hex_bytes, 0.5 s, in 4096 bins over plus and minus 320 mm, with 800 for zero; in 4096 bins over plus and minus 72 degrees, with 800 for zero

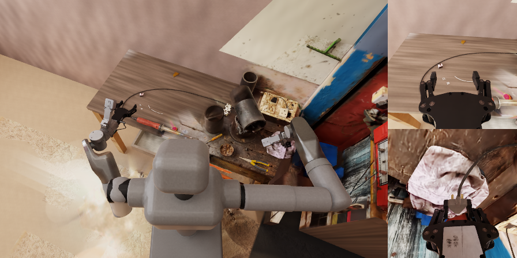R 511 1149 524, 16 97 20, -27 -16 95, 35. L -316 999 651, 32 26 91, 95 -5 -32, 70. Camera 1197, 2 89 46, 100 -2 0

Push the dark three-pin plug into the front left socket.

7F283076D79E83C774FFF800800800800800800000
